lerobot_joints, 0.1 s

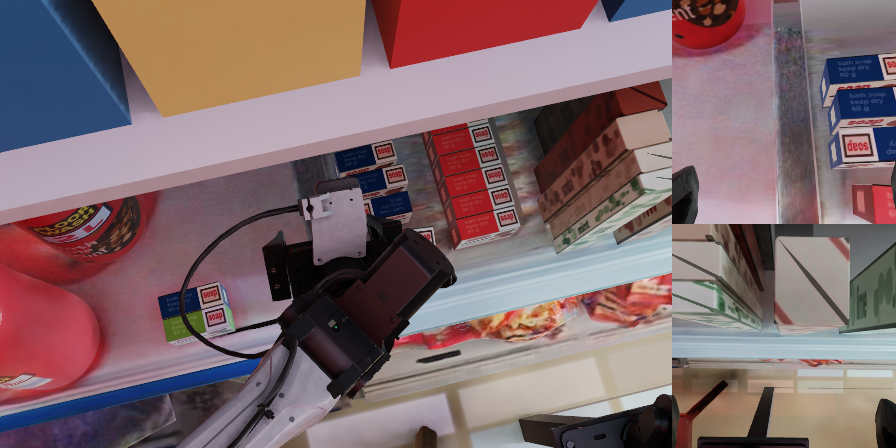R joints -22 64 91 -92 -10 -20, 192 -358 304, 44 0 -90, 0 -100 0, 98. L joints -58 103 74 -33 -38 -46, 310 10 127, 72 2 -70, -2 -100 -5, 97. Camera 130 41 885, 24 -6 -97, -23 -97 0
{"right_j1.pos": -22.3, "right_j2.pos": 64.0, "right_j3.pos": 91.0, "right_j4.pos": -92.3, "right_j5.pos": -9.7, "right_j6.pos": -20.2, "right_grip.pos": 100, "left_j1.pos": -58.1, "left_j2.pos": 103.0, "left_j3.pos": 74.0, "left_j4.pos": -33.5, "left_j5.pos": -38.3, "left_j6.pos": -46.1, "left_grip.pos": 99}

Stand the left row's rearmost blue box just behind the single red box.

{"right_j1.pos": -22.3, "right_j2.pos": 64.0, "right_j3.pos": 91.0, "right_j4.pos": -92.3, "right_j5.pos": -9.7, "right_j6.pos": -20.2, "right_grip.pos": 100, "left_j1.pos": -57.2, "left_j2.pos": 98.9, "left_j3.pos": 70.8, "left_j4.pos": -31.5, "left_j5.pos": -38.3, "left_j6.pos": -45.5, "left_grip.pos": 100}
